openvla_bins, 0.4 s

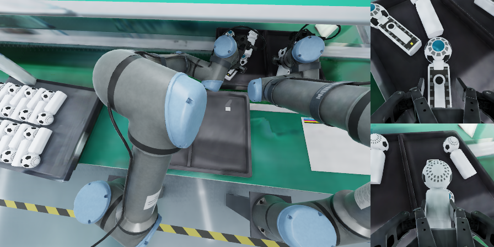R 474 -282 763, 34 -20 92, 91 30 -28, 43. L 261 -294 840, 40 -8 91, 75 59 -28, 61. Camera 735, -6 -36 -93

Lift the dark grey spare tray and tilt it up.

128 128 128 128 128 128 9 87 172 96 118 115 109 176
